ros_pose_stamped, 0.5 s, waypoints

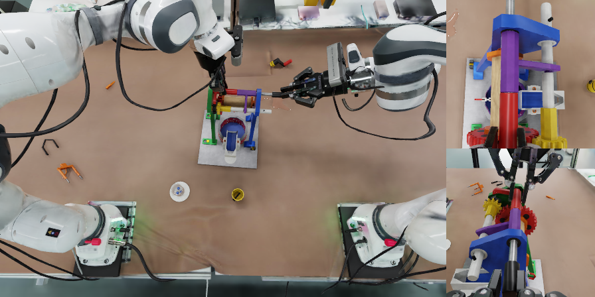R 387 -156 321, 9 87 -48, 100 -9 3, 16. L 408 44 315, -17 -24 -96, -98 8 15, 18. Camera -10 28 930, 33 2 -94, 0 -100 -3
right_pose: {position: {x: 0.3871, y: -0.1556, z: 0.3215}, orientation: {x: -0.631, y: -0.586, z: -0.383, w: 0.335}}
right_gripper: {position: 0.0162}
left_pose: {position: {x: 0.4077, y: 0.0438, z: 0.3146}, orientation: {x: 0.676, y: -0.722, z: 0.029, w: 0.143}}
left_gripper: {position: 0.0177}

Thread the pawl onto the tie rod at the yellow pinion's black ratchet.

right_pose: {position: {x: 0.3878, y: -0.1478, z: 0.3215}, orientation: {x: -0.631, y: -0.586, z: -0.382, w: 0.335}}
right_gripper: {position: 0.0003}
left_pose: {position: {x: 0.4078, y: 0.0437, z: 0.3147}, orientation: {x: 0.676, y: -0.722, z: 0.029, w: 0.143}}
left_gripper: {position: 0.0000}
